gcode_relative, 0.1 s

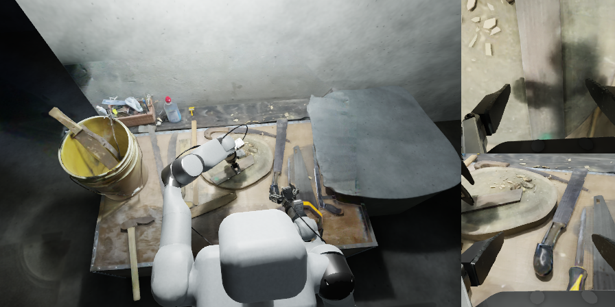R 432 -217 157, 83 10 -55, 14 -99 3, 100. L 589 -3 75, 6 -11 -99, -89 -45 0, 86. Camera -45 55 1454, 46 -3 -88, -9 -100 -1

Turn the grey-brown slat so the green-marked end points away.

T2 G91 G1 X1.4 Y-0.1 Z-4.5 A0.0 B0.0 C0.0 S85.6
